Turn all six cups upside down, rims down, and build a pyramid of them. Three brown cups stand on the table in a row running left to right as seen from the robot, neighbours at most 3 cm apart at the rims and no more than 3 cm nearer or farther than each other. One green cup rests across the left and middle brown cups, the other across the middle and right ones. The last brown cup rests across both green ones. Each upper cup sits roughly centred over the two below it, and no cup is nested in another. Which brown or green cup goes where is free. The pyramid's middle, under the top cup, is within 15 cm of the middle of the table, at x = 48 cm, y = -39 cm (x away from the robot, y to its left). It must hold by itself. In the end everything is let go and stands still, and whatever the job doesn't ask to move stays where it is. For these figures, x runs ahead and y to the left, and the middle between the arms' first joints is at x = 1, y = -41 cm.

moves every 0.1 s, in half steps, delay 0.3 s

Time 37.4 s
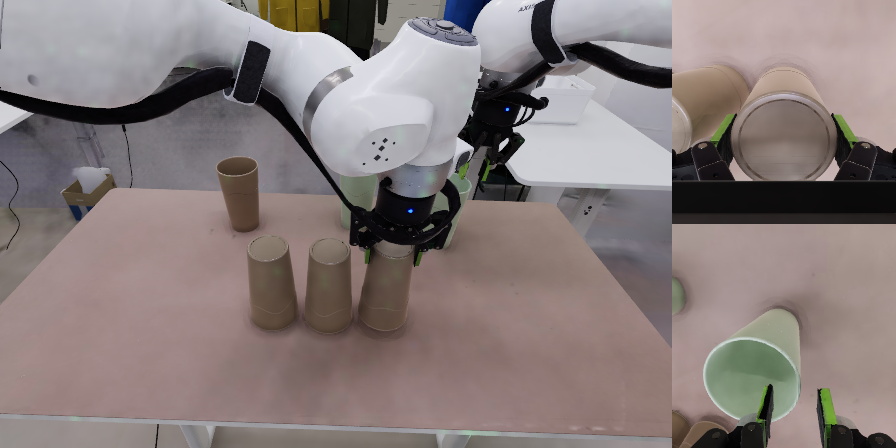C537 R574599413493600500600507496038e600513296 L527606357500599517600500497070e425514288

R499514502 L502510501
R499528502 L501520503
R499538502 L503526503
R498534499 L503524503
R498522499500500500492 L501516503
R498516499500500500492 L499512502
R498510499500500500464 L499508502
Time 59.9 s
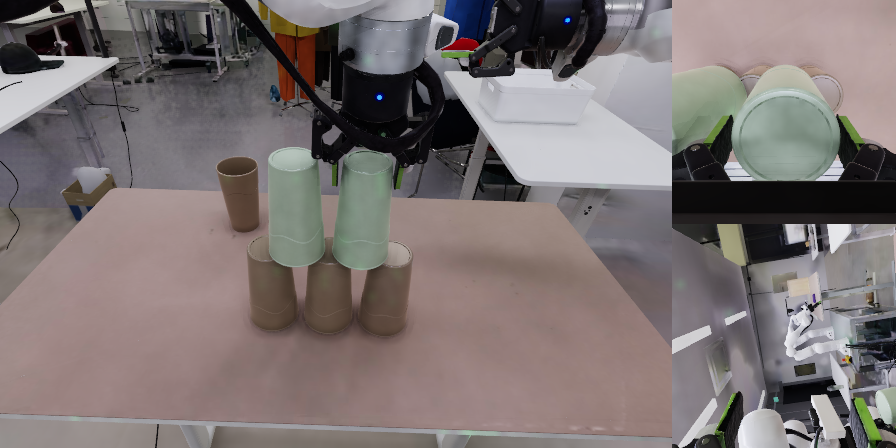C537 R538526395402506517503598483083e611507266 L514571358501598517600500496083e415509278

R487512502 L492438499
R489510500 L479452516494500498460
R489510500 L463464533494500498460
R487510500 L451460542492502497460
R485508499 L450472537494502498468
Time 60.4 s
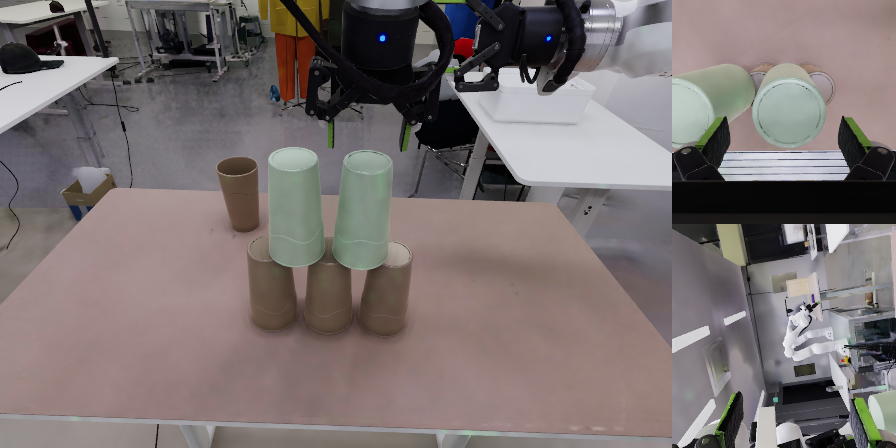C537 R534531395402506517503599483083e610507266 L512556358501599517600500497081e415510279

R487506500 L452488540496500499477
R489504500 L450500546496500499487
R489504500 L450502544
R491502501 L451506542496502499500
R494502500 L454510539
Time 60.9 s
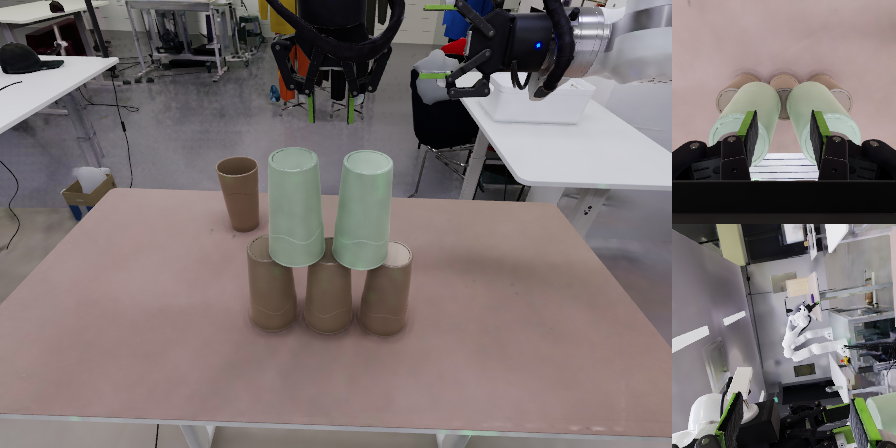C537 R531532394402506517503599483083e610507266 L499551370502599513600498497038e413510281

L456512540496502499500
L455516543
L461516539
L461520537497500497500
L459522536
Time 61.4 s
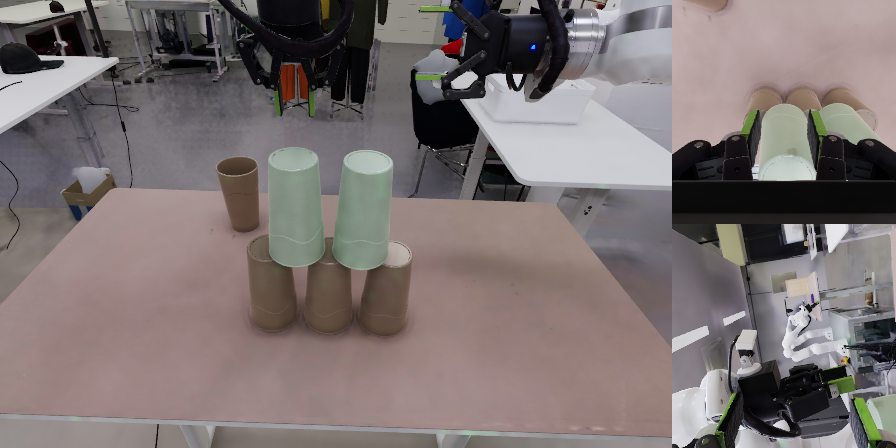C537 R530533394402506517503599483083e610507266 L486555382503599510600498496038e411510283

L464518536
L466522535498502499500
L464524534
L465520532
L469522533497502497500
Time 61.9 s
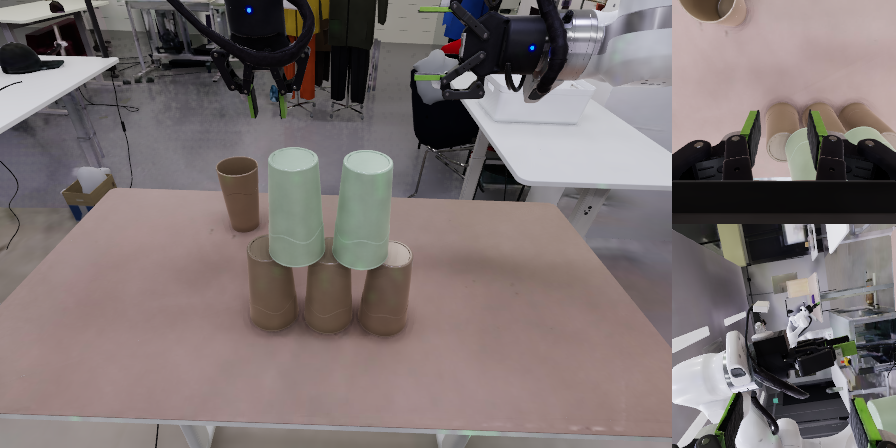C537 R530533394402505517502599483083e610507266 L477560391504600509600497497038e410510285

L467524533
L470522530
L473524528
L473526528498500499500
L455536541
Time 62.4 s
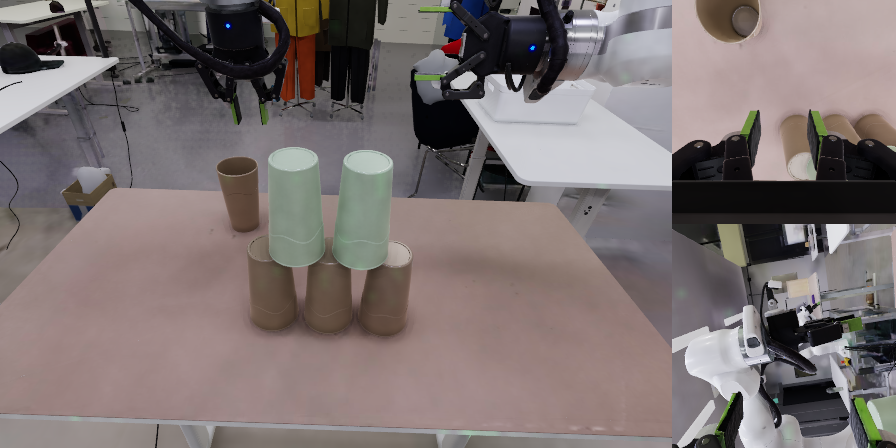C537 R530533394402505517502599483083e610507266 L466568401505600507600496496038e410511289

L459538543
L469530533498502499500
L470530532
L469532533496502499500
L472532530
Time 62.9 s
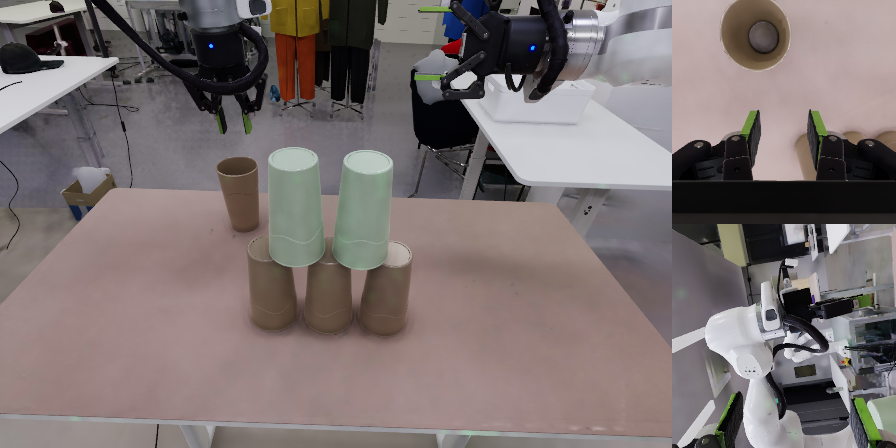C537 R530533394402505517502599483083e610507266 L457576409504600506600496497038e409512295

L475528527497500497500
L476526525
L479526524
L481526523
L484524520498502499500
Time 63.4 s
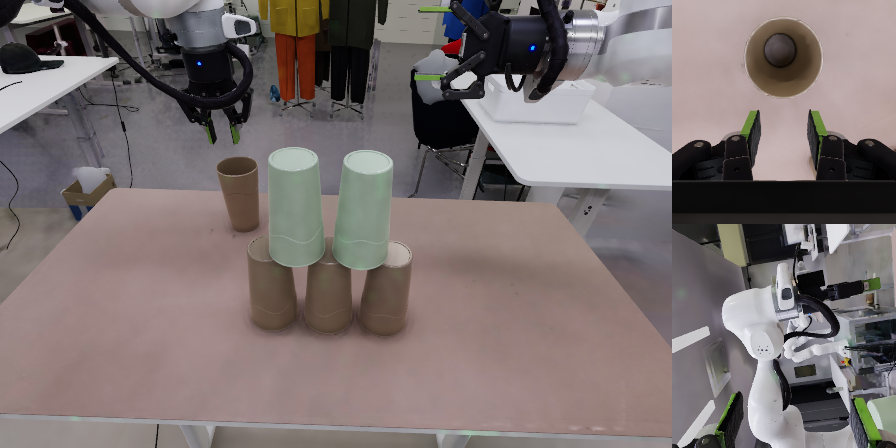C537 R530533394402505517502599483083e610507266 L449585417506600503600495497038e409514300

L482524519
L484522520496500499500
L488520517
L494510511
L495506507
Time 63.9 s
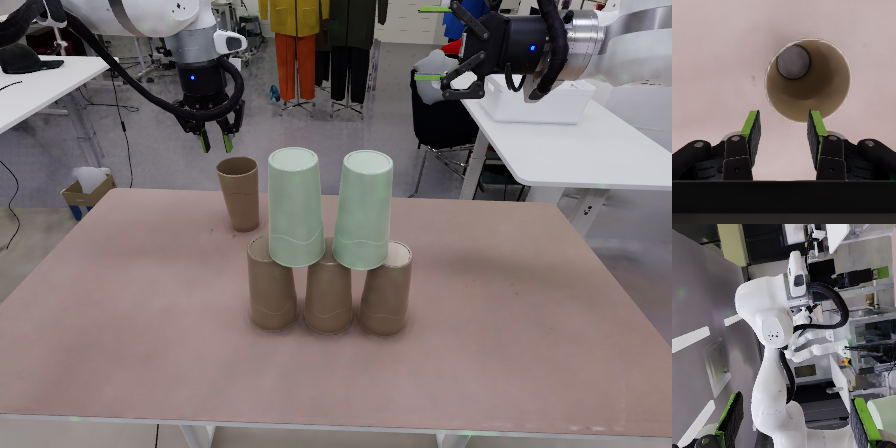C537 R530533394402505517502599483083e610507266 L443592422505600502600495497038e409516305

L495506507
L495510507499502497500
L497512508
L498510506
L498508506
